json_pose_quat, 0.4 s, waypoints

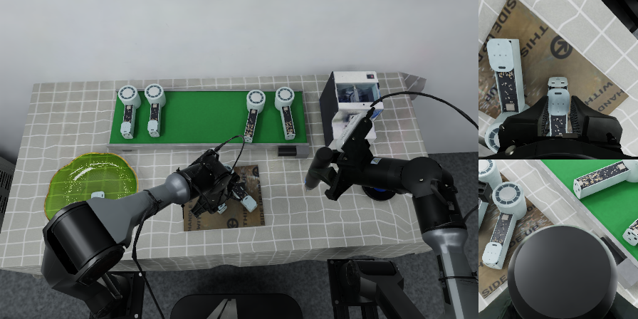R 227 -189 235, 43 54 -72, 78 -63 -1, 37. L 202 42 58, 0 0 -100, -64 77 -1, 26. Camera -9 7 857, 38 -3 -92, -5 -100 1
{"right": {"position": [0.227, -0.189, 0.235], "rotation": [0.166, -0.839, -0.398, -0.332], "gripper": 0.037}, "left": {"position": [0.202, 0.042, 0.058], "rotation": [0.001, -0.343, 0.939, -0.003], "gripper": 0.026}}

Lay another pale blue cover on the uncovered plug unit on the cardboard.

{"right": {"position": [0.230, -0.189, 0.242], "rotation": [0.164, -0.836, -0.390, -0.348], "gripper": 0.000}, "left": {"position": [0.201, 0.043, 0.054], "rotation": [0.001, -0.342, 0.940, -0.006], "gripper": 0.016}}
